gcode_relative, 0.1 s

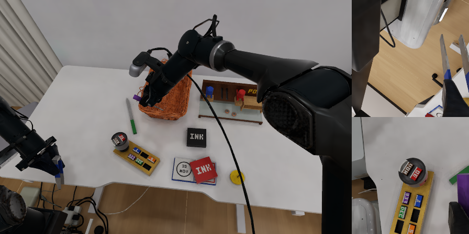R 342 92 243, -11 61 -79, 97 -11 -22, 13. L 143 333 136, -41 -55 -73, 80 16 -58, 22. Camera -1 -35 681, 55 6 -83, 10 -99 0

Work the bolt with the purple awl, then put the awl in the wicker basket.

T1 G91 G1 X5.1 Y-17.8 Z-12.7 A-1.7 B5.5 C-4.9 S0.0
T2 G91 G1 X3.2 Y-4.1 Z2.8 A0.1 B-2.6 C-8.0 S19.7
